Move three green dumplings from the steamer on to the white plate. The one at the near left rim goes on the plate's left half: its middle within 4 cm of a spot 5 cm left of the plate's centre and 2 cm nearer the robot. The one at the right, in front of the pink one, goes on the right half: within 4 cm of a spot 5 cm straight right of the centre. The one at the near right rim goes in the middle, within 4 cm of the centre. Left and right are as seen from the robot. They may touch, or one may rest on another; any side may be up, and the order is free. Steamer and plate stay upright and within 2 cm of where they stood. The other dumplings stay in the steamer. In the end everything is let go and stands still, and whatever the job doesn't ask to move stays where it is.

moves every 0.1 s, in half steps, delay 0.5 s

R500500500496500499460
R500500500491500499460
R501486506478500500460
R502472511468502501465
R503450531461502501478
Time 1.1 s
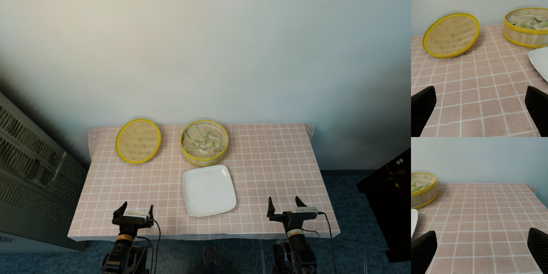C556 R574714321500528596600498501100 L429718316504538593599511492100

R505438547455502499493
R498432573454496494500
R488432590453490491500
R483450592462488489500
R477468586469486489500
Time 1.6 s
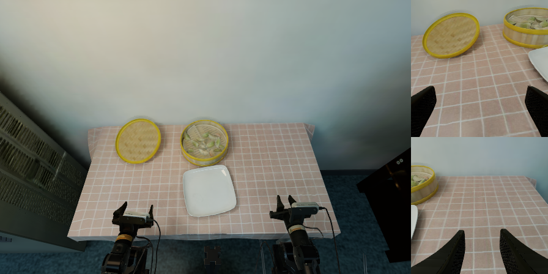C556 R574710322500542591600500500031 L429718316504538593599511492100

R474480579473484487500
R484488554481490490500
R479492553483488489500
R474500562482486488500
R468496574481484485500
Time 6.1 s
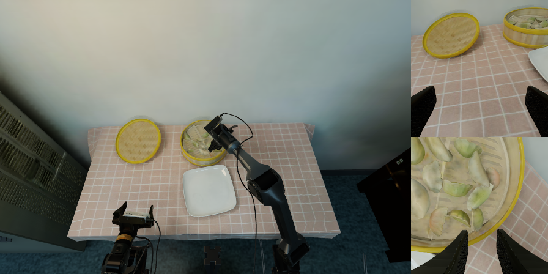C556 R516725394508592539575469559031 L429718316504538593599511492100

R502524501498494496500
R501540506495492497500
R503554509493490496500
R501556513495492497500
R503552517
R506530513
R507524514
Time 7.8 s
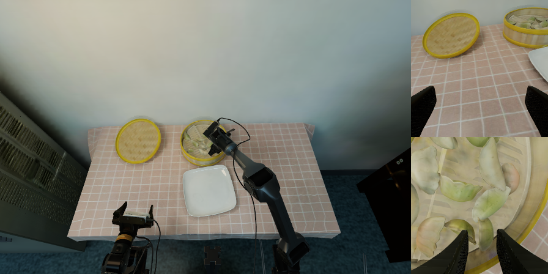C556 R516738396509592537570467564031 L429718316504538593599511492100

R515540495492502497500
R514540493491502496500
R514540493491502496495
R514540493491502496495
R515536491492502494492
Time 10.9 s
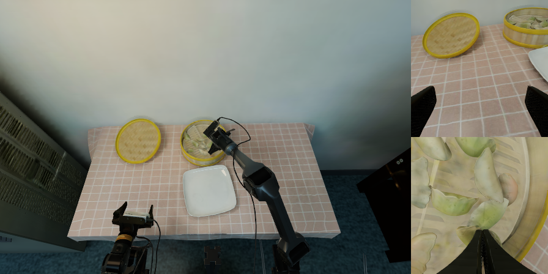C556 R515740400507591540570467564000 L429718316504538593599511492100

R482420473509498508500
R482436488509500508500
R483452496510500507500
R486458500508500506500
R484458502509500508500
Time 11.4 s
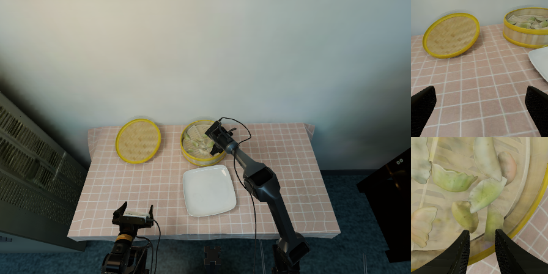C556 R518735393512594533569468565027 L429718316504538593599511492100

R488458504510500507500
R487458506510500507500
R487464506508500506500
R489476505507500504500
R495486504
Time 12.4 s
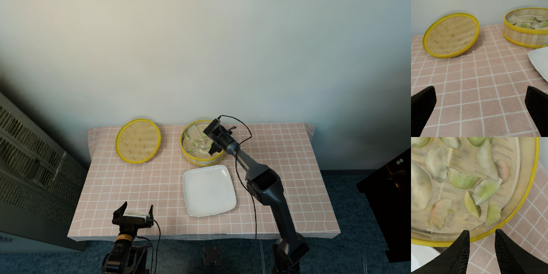C556 R516727391510593536570468564027 L429718316504538593599511492100

R502506508503496495500
R505514515507490486500
R506524520510484478500
R506532523512482472500
R508540524513480470500
R510542521508484474500
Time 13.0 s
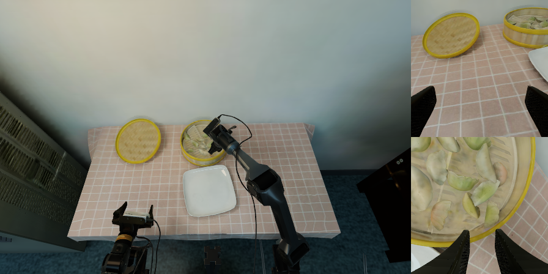C556 R516727392510592537570467564027 L429718316504538593599511492100

R511544519505488482500
R512544515501494488500
R511542512497496493500
R511538509496498495500
R512534508496498495500
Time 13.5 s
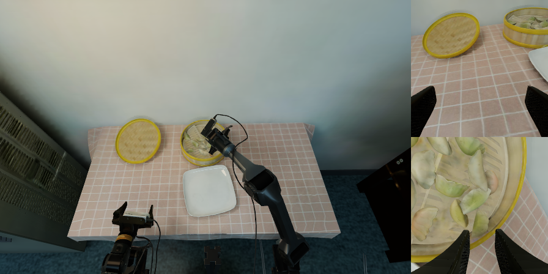C556 R517729397518586548557451566027 L429718316504538593599511492100

R513530509
R514528512
R516528513
R515524510
R514518507
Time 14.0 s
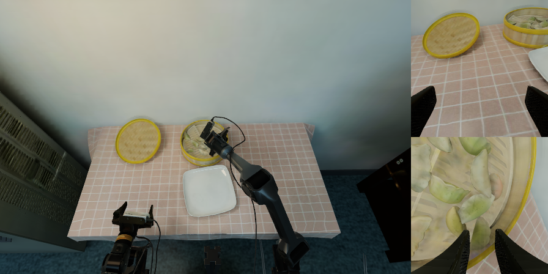C556 R517735399519585549553449568027 L429718316504538593599511492100

R513514506
R511512505
R511512502
R511512502
R511510502
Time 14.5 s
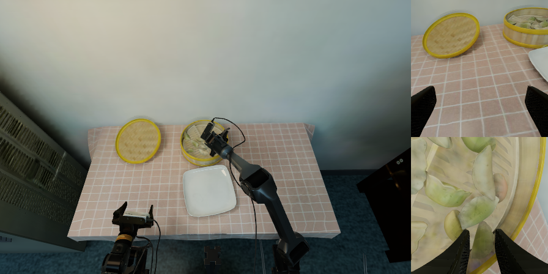C556 R517738401519585549553449568027 L429718316504538593599511492100

R507508500
R504504501
hold
hold
hold
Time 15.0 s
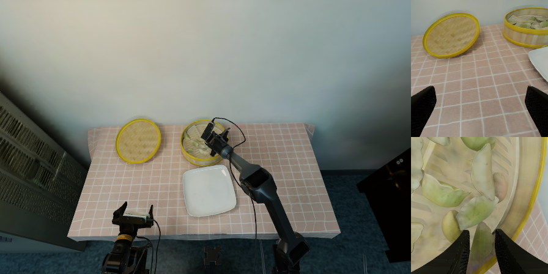C556 R518739401520585549552449568027 L429718316504538593599511492100

hold
R503504499
R506506502
R507512504
R507514507
R506516506
R507520507
R506522509
R507518507
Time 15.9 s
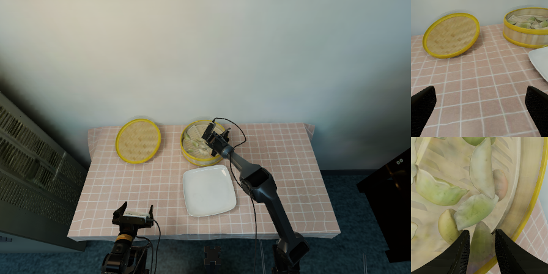C556 R519739402521585549552448568027 L429718316504538593599511492100

R507514504
R505512503
R505512503
R505512503
R506512502498502499495
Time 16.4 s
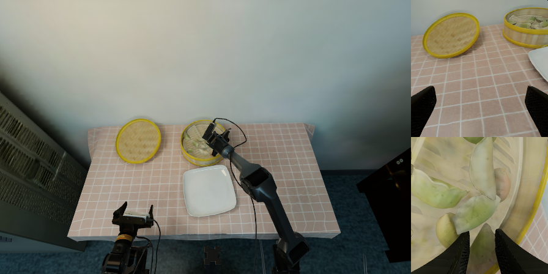C556 R519741403520585549552448568027 L429718316504538593599511492100

R504512501498502499495
R504512501498500499492
R506512499498500499492
R506512499498500499492
R506510499498502499492
R506512499498502499494
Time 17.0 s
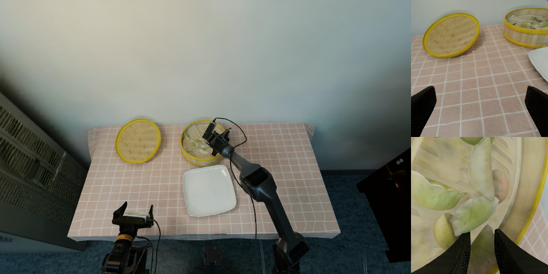C556 R519741403520585549552448568024 L429718316504538593599511492100

R506512499498502499495
R506510499498502499495
R506512499498502499495
R506510499
R506510499
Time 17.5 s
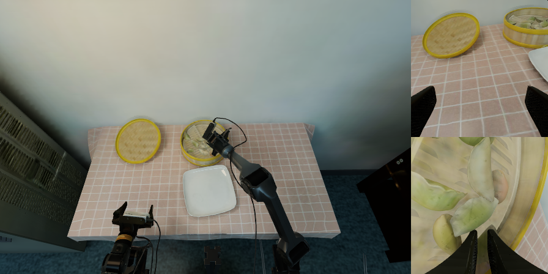C556 R519741403520585549552448568008 L429718316504538593599511492100

R506512499
R506512499498502499506
R506510499
R506510499
R506512499
R506512499
R506510499
R506512499
R506510499
R502500494498502499490
R498488489
R494474484498506503529
R488462478498512506529
R485460478499524516519
R481458482502532526500
R477458485503538531500
R476458486504540534500
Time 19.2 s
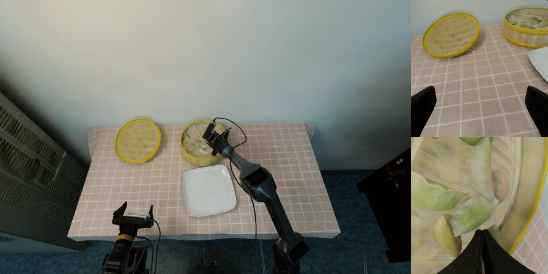C556 R519741403520585549552448568009 L429718316504538593599511492100

R477456487503542535500
R479456488503542535500
R481456490503542535500
R482456491504542534500
R482456491504542534500
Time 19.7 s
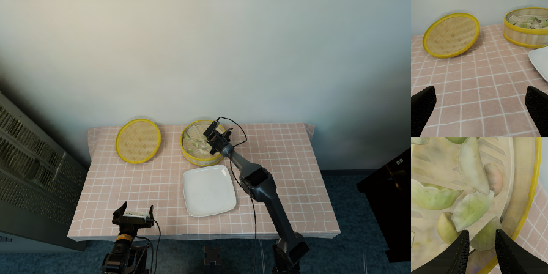C556 R519739401520587544570456556028 L429718316504538593599511492100

R481454490504542534500
R481452490503542535500
R481452490503542535500
R481452492504540534500
R483452493505536532500
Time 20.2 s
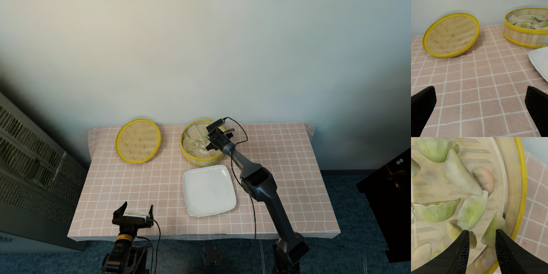C556 R517737400514590541590471532028 L429718316504538593599511492100

R484456492505528525500
R486460493504520519500
R486466493503510514500
R487470494503504509500
R489470495503502507500
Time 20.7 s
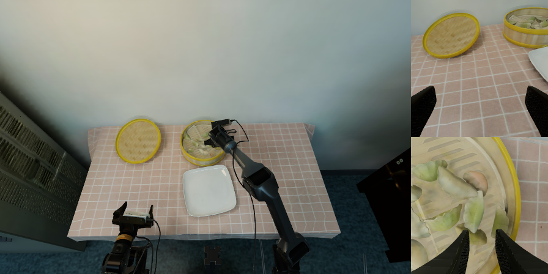C556 R515734400508592538599489505028 L429718316504538593599511492100

R489470495503502507500
R489470495503502507500
R489474495504500505500
R492482497
R493492496
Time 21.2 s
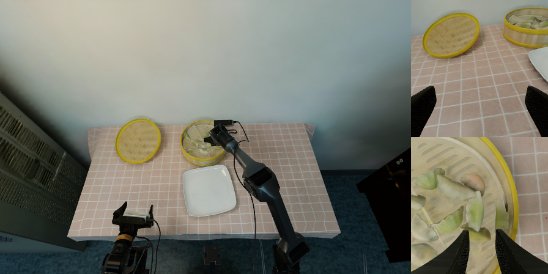C556 R514733399506592538600495496028 L429718316504538593599511492100

R495502497
R497504498
R499504497
R499504497
hold
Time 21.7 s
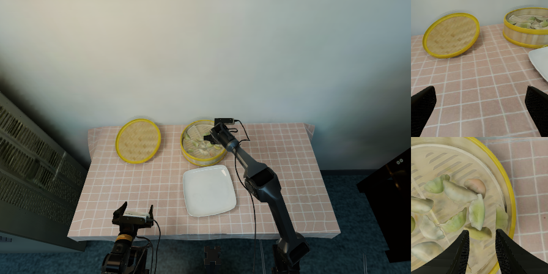C556 R514728400504591540600498495028 L429718316504538593599511492100

hold
hold
hold
hold
hold
hold
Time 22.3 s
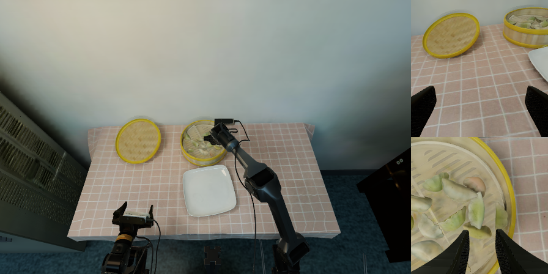C556 R514729399504592540600498495028 L429718316504538593599511492100

R497510505502500497500
R496520509504498493500
R496532517506496492500
R500544522504496491500
R503540517501498491500
R505536515502500494500
R503528517
R502526518
R505526515
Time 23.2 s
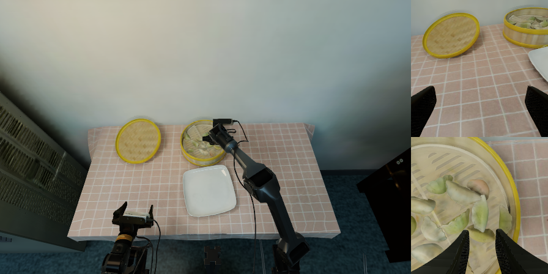C556 R512732401505590542600496497028 L429718316504538593599511492100

R506524513
R505522515
R506522516
R507522514
R508516513
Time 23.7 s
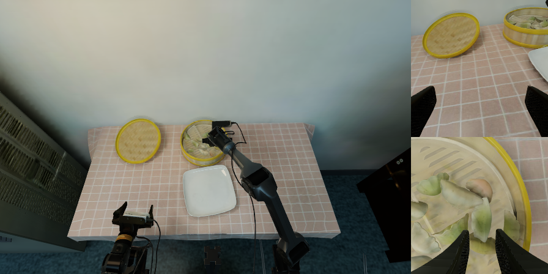C556 R512737402507590542600494497028 L429718316504538593599511492100

R509510511
R511508509
R511506509
R511508509
R511506509
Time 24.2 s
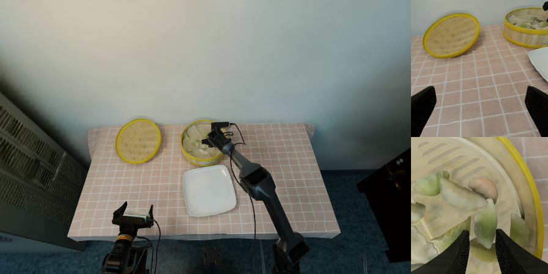C556 R511740403506590542600494498028 L429718316504538593599511492100

R511506509
R508504506
R506504502
hold
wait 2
R500504500
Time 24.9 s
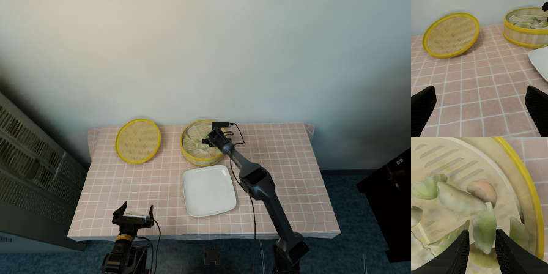C556 R513741405507590543600493497028 L429718316504538593599511492100

R502508501
R502508501500500500512
R501508503500500500512
R500508500500500500506
R500508500
R499510502
R498512503
R499514504
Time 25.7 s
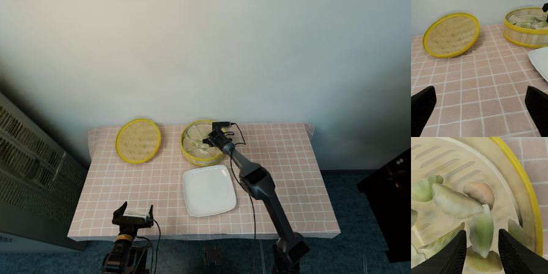C556 R513741405508590543600493497040 L429718316504538593599511492100

R501518506
R501518503
R502516501
R506516499
R506514499
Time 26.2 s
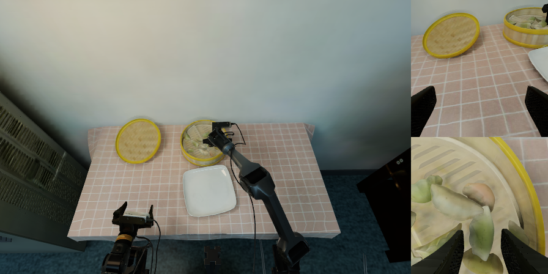C556 R513742406507590544600493497040 L429718316504538593599511492100

R507514497
R507514497
R507512497
R507512497
R507510497
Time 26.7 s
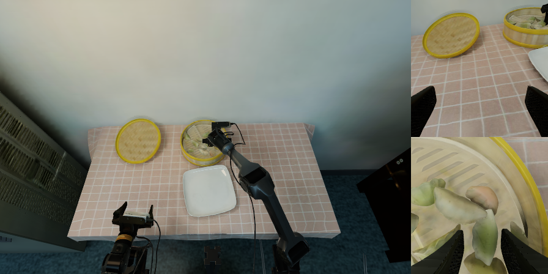C556 R512743406506589545600494498040 L429718316504538593599511492100

R507510497
R507508497
R505508496
R504508498
R504506498
R503506499
R503506499
R503504499
R503504499
R503504499
R501504498
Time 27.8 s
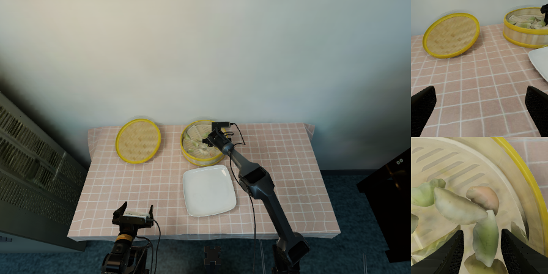C556 R512743407506589545600494498040 L429718316504538593599511492100

R501504498
R501504498
R501504498498500499495
R501504498498500499495
R501502498498500499492
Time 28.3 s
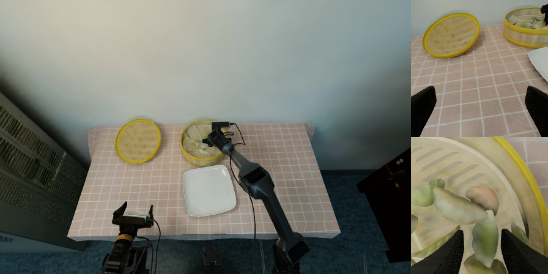C556 R512743407506589545600494498040 L429718316504538593599511492100

R497496498500498500492
R495496497500498500492
R495496497500498500492
R495498497500498500492
R495496497500498500492
R495496497500498500492
R497498498500498500495
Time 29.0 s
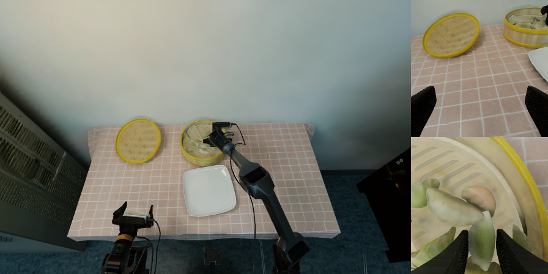C556 R513744407507590544600494497027 L429718316504538593599511492100

R497498498500500500495
R497498498499500502506
R497498498
R497498498
R497498498
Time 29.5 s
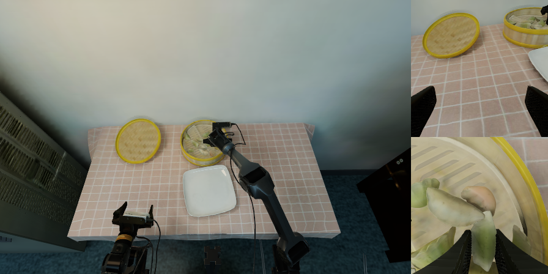C556 R513744407507590544600493497023 L429718316504538593599511492100

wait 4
R497486493
R496476488
R494446477
R491418470
R486392467508498503500
R479374470512498503500
